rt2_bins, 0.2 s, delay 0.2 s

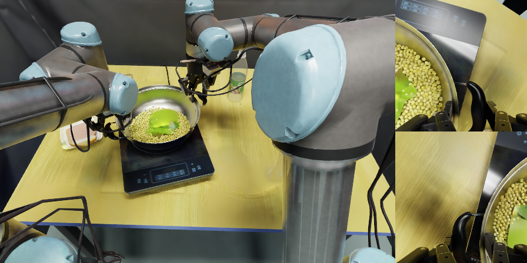R 575 34 145, 0 0 -100, -55 83 0, 49. L 409 291 144, 0 0 -100, -55 84 0, 50. Camera -110 28 723, 67 1 -74, 2 -100 1

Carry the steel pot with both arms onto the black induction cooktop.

0 128 128 128 128 128 128 213 128 128 128 128 128 128 209
